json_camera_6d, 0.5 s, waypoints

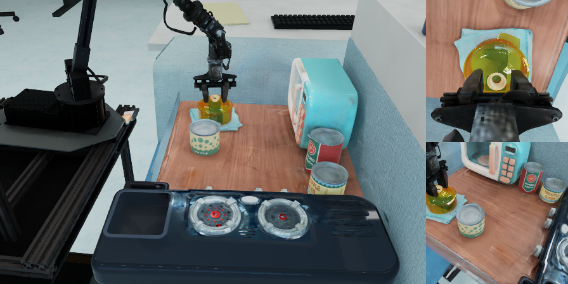R 5 -111 940, -1 82 57, -100 5 -9, 36. Camera 520, 0 -82 -58
{"arm": {"position": [0.005, -0.111, 0.940], "rotation": [0.099, 0.572, -0.815, -0.995, 0.051, -0.086], "gripper": 0.036}}

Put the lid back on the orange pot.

{"arm": {"position": [0.008, -0.144, 0.911], "rotation": [0.096, 0.568, -0.818, -0.995, 0.060, -0.075], "gripper": 0.037}}
